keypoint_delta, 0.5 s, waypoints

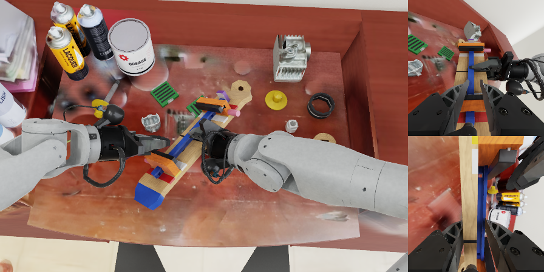R -28 843 337, -63 64 44, -47 -76 44, 31. L -94 788 309, 78 57 26, 62 -65 -44, 28. Camera 972, 0 93 38, 100 0 0

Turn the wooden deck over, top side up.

R499498501486477514515524486 L498457499502500498496505502
